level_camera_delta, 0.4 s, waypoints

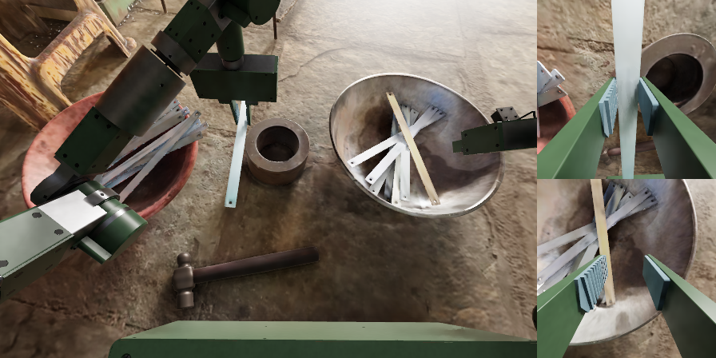R 415 416 273, 4 90 43, 99 -8 7, 40. L -60 434 361, 1 100 3, 100 -1 -8, 21. Camera 579, 0 90 43, 100 0 0

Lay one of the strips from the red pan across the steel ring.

R470513534480505504499 L541526495498493501479
